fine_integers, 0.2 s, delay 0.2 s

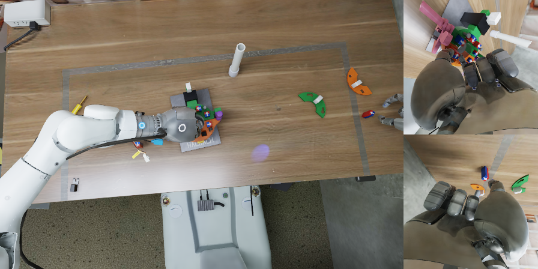R 482 -577 84, 17 20 -97, -83 56 -3, 31, tips -56 -140 236, -54 -178 234, -27 -142 136, -6 -143 132, 16 -145 128. L 492 64 116, 31 -3 -95, 13 -99 7, 14, tips -45 157 223, -44 180 225, -21 153 128, -1 156 123, 20 157 118. Camera 347 29 888, 16 -2 -99, -11 -99 0
48222,-57727,8431,-13666,25486,1429,3057,-5564,-14035,23574,-5394,-17811,23434,-2657,-14183,13646,-563,-14341,13204,1590,-14510,12830,49165,6366,11557,30485,2134,4760,1398,-4490,15727,22330,-4448,17991,22470,-2147,15334,12768,-54,15581,12295,2026,15706,11822

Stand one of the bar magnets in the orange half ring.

48220,-57739,8435,-13652,25484,1431,3340,-5562,-14046,23572,-5382,-17779,23426,-2656,-14183,13646,-563,-14341,13204,1590,-14509,12832,49289,6271,10897,30468,2100,4838,0,-4486,15727,22331,-4446,17986,22468,-2147,15334,12768,-51,15577,12301,2026,15706,11821
